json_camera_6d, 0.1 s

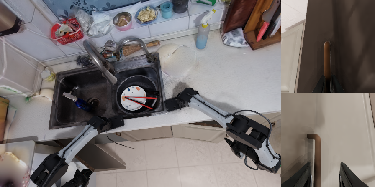R 512 258 960, -29 -26 92, -80 60 -8, 34. L -306 488 1040, 56 -19 81, -75 -53 39, 8. Camera 928, -21 -38 -90
{"right": {"position": [0.512, 0.258, 0.960], "rotation": [0.527, 0.759, 0.383, -0.799, 0.596, -0.082], "gripper": 0.034}, "left": {"position": [-0.306, 0.488, 1.040], "rotation": [-0.351, 0.829, 0.435, -0.754, -0.526, 0.395], "gripper": 0.008}}

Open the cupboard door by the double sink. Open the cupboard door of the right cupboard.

{"right": {"position": [0.511, 0.268, 0.950], "rotation": [0.544, 0.765, 0.345, -0.791, 0.605, -0.094], "gripper": 0.034}, "left": {"position": [-0.337, 0.528, 1.030], "rotation": [-0.467, 0.799, 0.380, -0.687, -0.598, 0.413], "gripper": 0.004}}
